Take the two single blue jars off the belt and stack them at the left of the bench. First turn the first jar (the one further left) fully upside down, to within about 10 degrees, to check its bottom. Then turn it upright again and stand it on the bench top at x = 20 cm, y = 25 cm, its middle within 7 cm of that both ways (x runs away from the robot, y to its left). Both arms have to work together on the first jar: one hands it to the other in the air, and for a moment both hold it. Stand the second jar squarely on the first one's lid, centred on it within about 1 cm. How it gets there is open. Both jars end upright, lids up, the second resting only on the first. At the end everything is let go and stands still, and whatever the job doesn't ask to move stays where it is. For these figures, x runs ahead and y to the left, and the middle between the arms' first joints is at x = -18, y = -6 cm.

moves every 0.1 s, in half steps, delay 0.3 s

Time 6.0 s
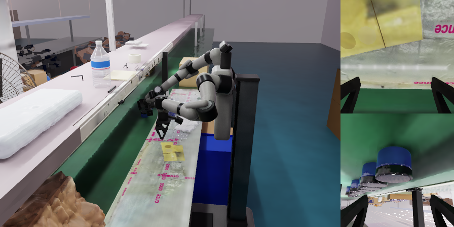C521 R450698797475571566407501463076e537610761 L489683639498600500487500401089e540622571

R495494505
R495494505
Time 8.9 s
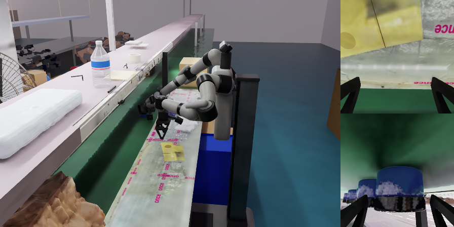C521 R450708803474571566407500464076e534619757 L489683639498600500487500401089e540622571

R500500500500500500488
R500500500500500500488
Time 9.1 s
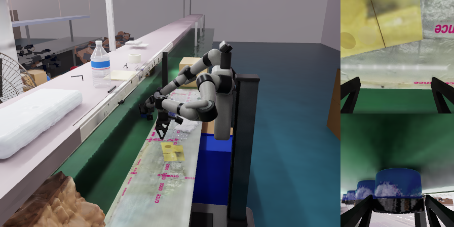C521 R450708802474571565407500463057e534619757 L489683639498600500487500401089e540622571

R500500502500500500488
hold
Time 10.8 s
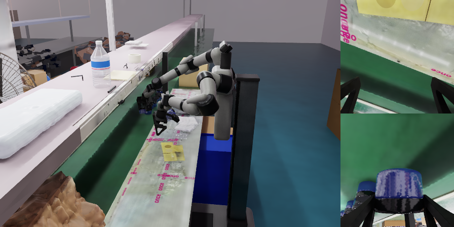C521 R452692773483594529407495463057e541603764 L477679654468593519517525405089e540611571

R590462396424500475490 L461440550519502550500
R587450400426500476490 L467438551520506552500
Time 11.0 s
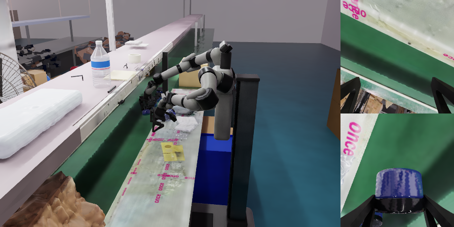C521 R459689763490600502406492466057e545601767 L470674657450584522516534407087e540607572

R583436403430498478490 L480436554519510550500
R581430401430498478490 L487438552517512550500
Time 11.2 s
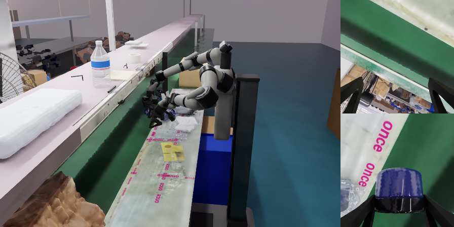C521 R467686751499597474406490468057e549600770 L466669662436572527510542410082e539607572

R573424402428498476490 L496438555518518552500
R567420405426498476490 L504438558518524554500e484520514
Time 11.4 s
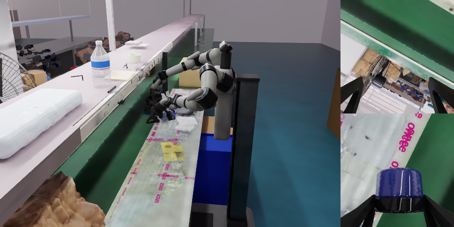C521 R475679741505587450405489471057e553599772 L463661666425557533499548412082e539609573

R550416414422498477490 L517436562518530554500e482512517
R535414422420498475490 L517422562515534560500
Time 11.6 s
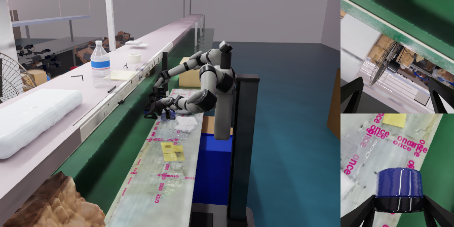C521 R482671731511570430404489474057e556600773 L462654672418540541483552416082e538612574

R517414439420498475490 L530412564517540564500
R507412449418496478490 L548426564515544562500
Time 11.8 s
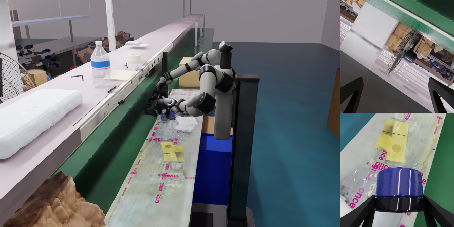C521 R487662722515547413403489477057e558602774 L464651677417524550467552421082e537614575

R502410461418496478490 L557442556513546559500e473514522
R506412471418496478490 L567440555513552559500e468506527
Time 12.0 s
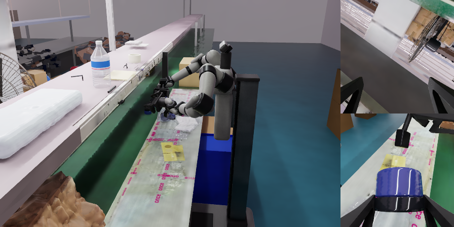C521 R488653716517520404402492481057e558606775 L467640685423500563444546431082e535617577

R506414485420496477490 L574446548510554557500
R505414493420496477490 L571448540510552553500
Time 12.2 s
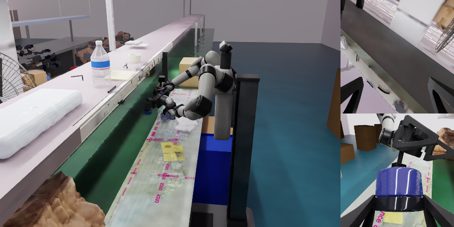C521 R487643712518490402402493483057e558611775 L472635690435482574426535443082e533619578

R507432495435496483490e514556498 L556468526508540539500
R508448497450494487490e516552500 L545478518506530529500
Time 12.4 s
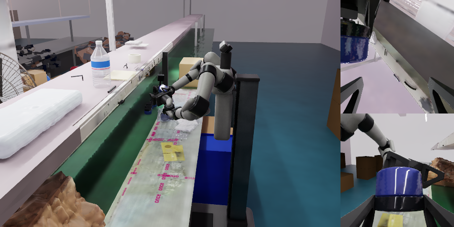C521 R487634711516462409401496485057e558616774 L480629695456468584411521460082e530620581

R506472499470496490490 L528488510502518516500e480480517
R504488497485498494490 L517492508501510508500
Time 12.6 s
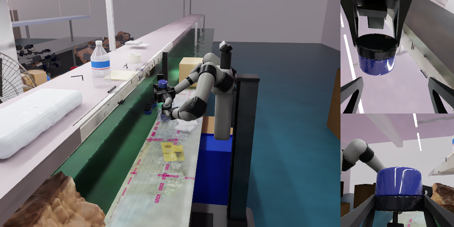C521 R487626711513441421401498485057e559620774 L486626698474461588404508475082e528621583

R502494498493498497490 L506492501
R502494498e506512499
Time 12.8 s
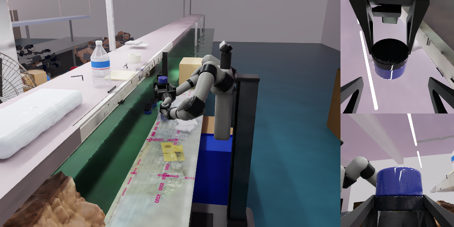C521 R488623711512432428401499484057e560624774 L489625699482459589402502482082e526620584

R502496498e506512499
hold
